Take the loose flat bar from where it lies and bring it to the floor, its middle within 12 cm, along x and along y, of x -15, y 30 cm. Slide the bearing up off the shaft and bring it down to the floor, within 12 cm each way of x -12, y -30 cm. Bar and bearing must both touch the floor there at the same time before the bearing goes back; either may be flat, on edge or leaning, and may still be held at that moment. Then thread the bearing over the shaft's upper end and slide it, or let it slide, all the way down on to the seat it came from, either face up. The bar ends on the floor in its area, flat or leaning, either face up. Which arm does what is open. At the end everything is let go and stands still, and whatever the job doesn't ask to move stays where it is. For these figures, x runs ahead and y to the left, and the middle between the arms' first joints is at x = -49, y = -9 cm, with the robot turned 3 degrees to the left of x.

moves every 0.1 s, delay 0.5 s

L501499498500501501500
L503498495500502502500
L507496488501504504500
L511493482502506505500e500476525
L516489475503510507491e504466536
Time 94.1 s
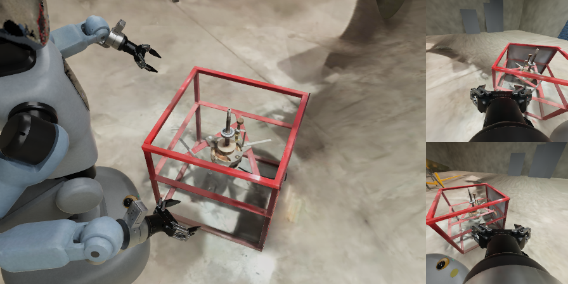C549 R490725377565556552562501422104e351690330 L446728563581559498497501400104e312691513

L515492470503512511491
L520489464503514513486
L524485460504516513491e532408566
L522491457506518516487
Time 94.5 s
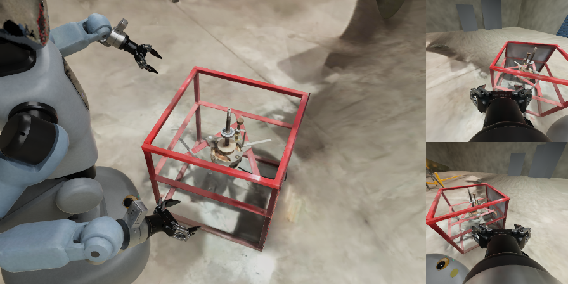C549 R490725377565556552562501422104e351690330 L449726559578563495492501400104e314686519

L522496455506518518490
L523497458506518518486
L523499463507518517490
L521508465507518518487
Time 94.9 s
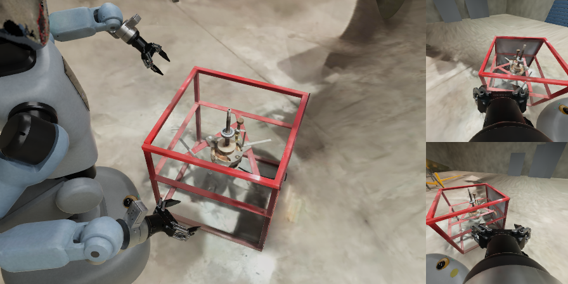C549 R490725377565556552562501422104e351690330 L457721547566573485476502403091e321666536

L523509463505518517491e606440473
L524512466505517516488e601455463
L521515473506516515492
L519521473504513513490
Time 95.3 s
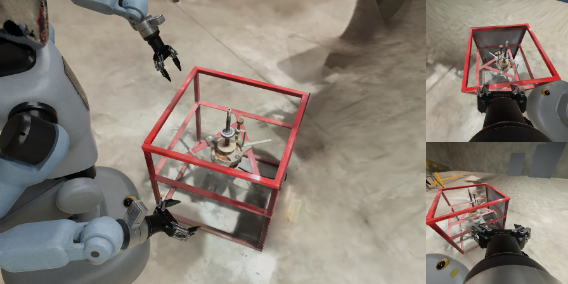C549 R490725377565556552562501422104e351690330 L467717528541588476451499413075e352621552

L517525474504512511493e569499458
L509538476503509509491e560508462
L504548481503507507494
L494559485501503504493
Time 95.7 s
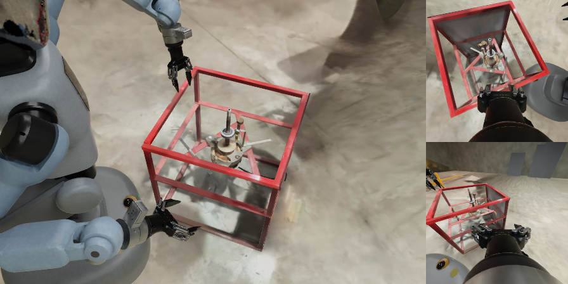C549 R490725377565556552562501422104e351690330 L477722511508597476429489430059e396598541

L491563486500501501495
L488558487e523532493
L490551487e521530491
L492545493
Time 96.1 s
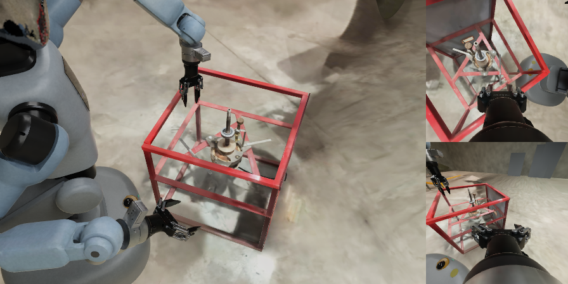C549 R490725377565556552562501422104e351690330 L482733501494598479422482440050e419600529

L493542493
L495534493
L497528493
L499518495
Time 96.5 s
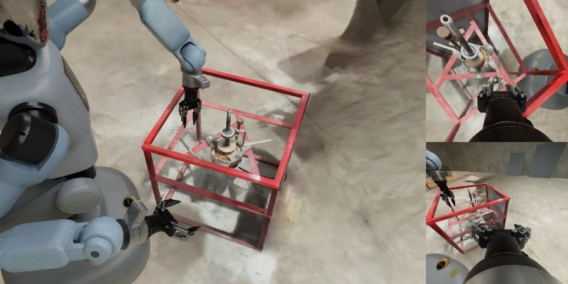C549 R490725377565556552562501422104e351690330 L479759495492598480421481441045e430615526

L500512496
L502505498
L501501498
hold
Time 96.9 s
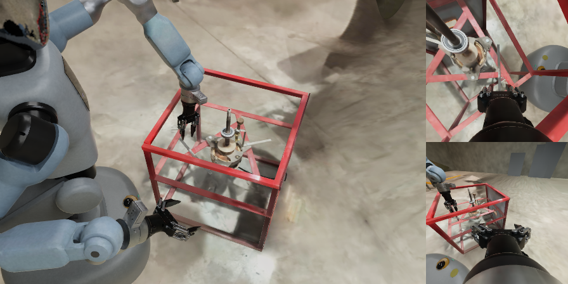C549 R490725377565556552562501422104e351690330 L476772493491598480421481441045e435624525

hold
L501502499500500500495
L501504498500500500495
L500511497500500500490
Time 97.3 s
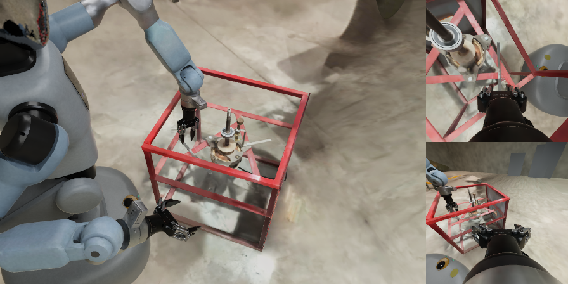C549 R490725377565556552562501422104e351690330 L476777492491598480421481441045e436628524

L499516496500500500492
L498518495500500500488
L499517495500500500492
L499513497500500500493
L500508498e499510503
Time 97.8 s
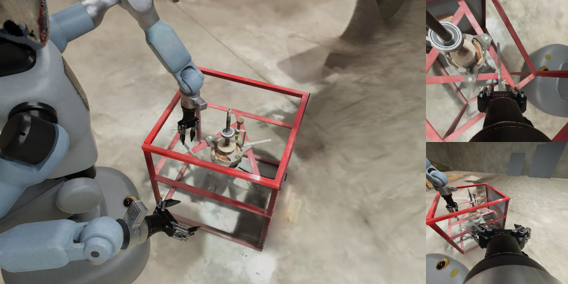C549 R490725377565556552562501422104e351690330 L476778491491598480421481441039e436629523

L501504499500500500474e498507504
L501501499500500500475
L500500500500500500487
L500500501500500500490
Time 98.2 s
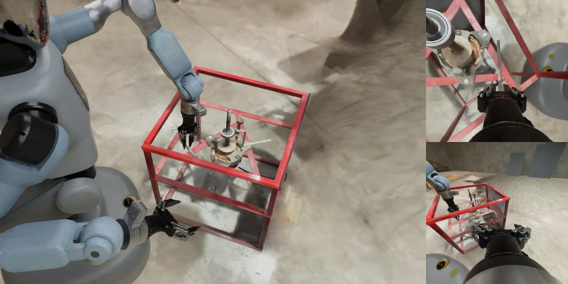C549 R490725377565556552562501422104e351690330 L475784490491598481421481441027e438634522

L500500501500500500490
L500500500500500500490
hold
hold
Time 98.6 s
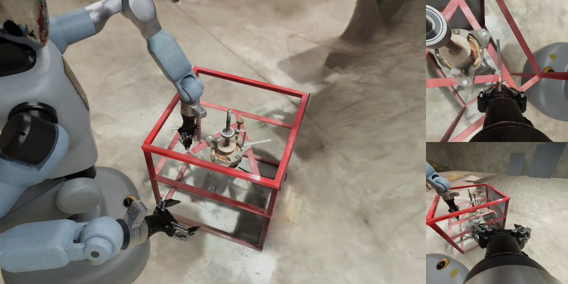C549 R490725377565556552562501422104e351690330 L476786489491598481421481441011e437636523

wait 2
R501500502 L499497500
R501499504 L499493500
R502498508499499501500e507490481 L502481501
R503497511e510488475 L504472501
R501499515498498502500 L507461501
R502498517498499502500 L508454500
R506494522498499501495e521503483 L511443501
R506494525498498502495e530491466 L511435502
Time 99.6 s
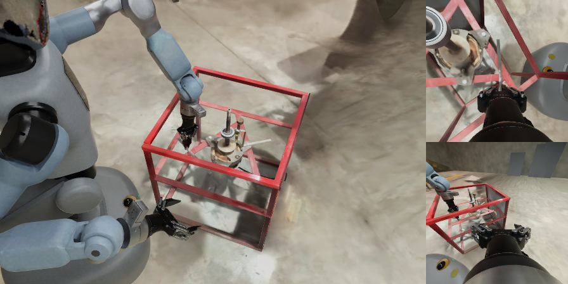C549 R491725378565556552562501422104e352690328 L475783489491598481421481441011e436632524

R505494530498497503494 L510429503
R506494532497497503500 L508427503
R502498534496496503500e578461445 L505432503e480449488
R503498534496497503500 L503438504e480452484
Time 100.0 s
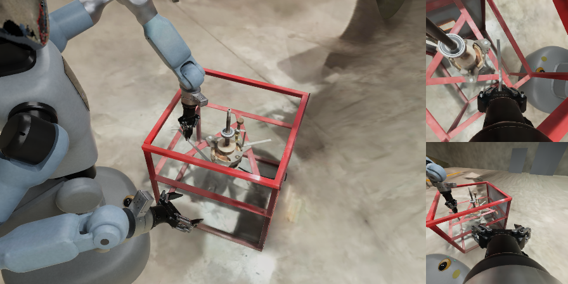C549 R492724384563559551563501422103e358688320 L477768490490598481421481441011e433622525

R504497535496497503495 L493451512502501498490
R506496536497497502495e582488490 L486461516502501497490
R506496536497498502495 L472476521502501497490
R507497535497498502500 L465485525503502495490e462470501
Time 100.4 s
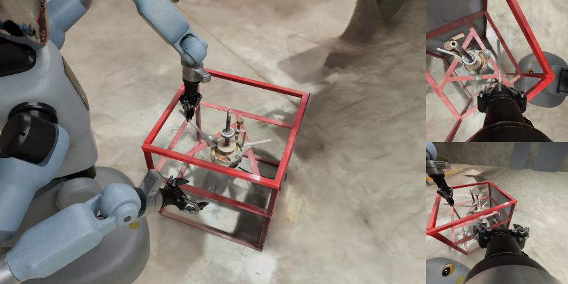C549 R495722395559563550564501423098e380679300 L480740491490598480421480441011e426603525

R507497536498498502500e567502516 L452494531503503494490e453471504
R507499534497498501500e563503521 L445498537504503493490
R507499534497498501500 L439502539504503493490
R506499536498499502500 L437501536504503492490
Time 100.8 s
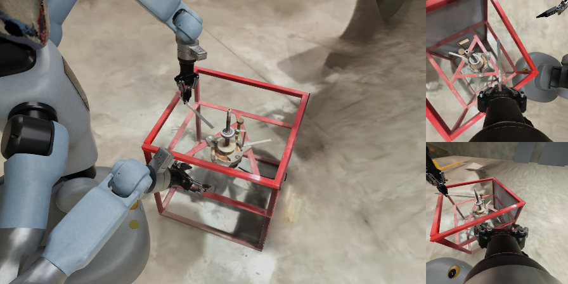C549 R496722409555569548566501425094e413672292 L477721496494598482420484442011e414587523

R506500536498499501495 L438503536503503492490
R506502536498499501495 L439506536503503492490
R504504535498499502500e537510537 L448517533503501493490e440510510
R504504534498500502500e532510538 L456526528502501494490e457515511
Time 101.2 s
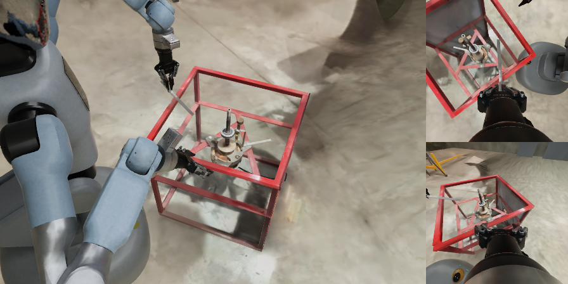C549 R498722423551573546567500426092e439675300 L458719510504599488416496446011e394578527

R505504534498500502500 L467539522501501496490
R504506535 L474549519501500498490
R505508533498500501500 L484562513
R504509532497500502500e526496536 L491570510e504564540
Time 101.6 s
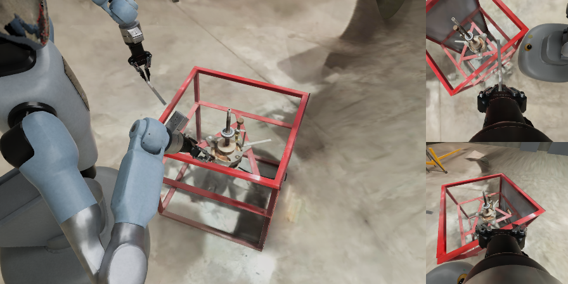C549 R499723438548576544568500426089e456682315 L434721527515599494413511451011e367578532

R507509532498500502500e527489533 L497573508e498575537
R511510530 L500572508
R510514530498500501495 L501572508
R510516529498500502495e517492530 L500573509
